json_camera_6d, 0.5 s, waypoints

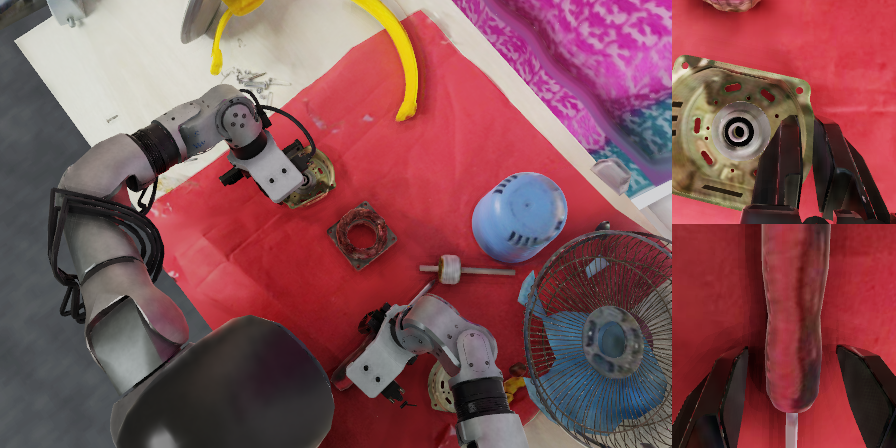R 58 160 919, -31 28 91, -70 -71 -2, 47. L -78 -39 951, 32 60 73, -79 60 -15, 7. Camera 949, 0 -22 -98
{"right": {"position": [0.058, 0.160, 0.919], "rotation": [-0.643, 0.644, -0.414, -0.702, -0.712, -0.017], "gripper": 0.047}, "left": {"position": [-0.078, -0.039, 0.951], "rotation": [0.529, 0.529, -0.664, -0.785, 0.601, -0.147], "gripper": 0.007}}

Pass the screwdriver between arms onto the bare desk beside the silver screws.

{"right": {"position": [0.057, 0.160, 0.919], "rotation": [-0.638, 0.649, -0.415, -0.707, -0.707, -0.019], "gripper": 0.000}, "left": {"position": [-0.080, -0.039, 0.952], "rotation": [0.533, 0.527, -0.662, -0.784, 0.601, -0.152], "gripper": 0.064}}
